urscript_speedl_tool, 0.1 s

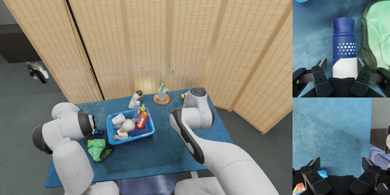R 212 780 430, 1 100 3, 7 3 -100, 85. L -469 1068 568, 27 96 -5, -16 -1 -99, 60. Camera 1096, -2 76 66, 100 3 0

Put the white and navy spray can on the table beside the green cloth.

speedl(in_tool([0.000, 0.000, 0.000, 0.00, 0.00, 0.00]), a=5) # right
rq_move(0) # right
speedl(in_tool([0.003, -0.001, 0.000, 0.00, 0.00, 0.00]), a=5) # left
rq_move(76) # left
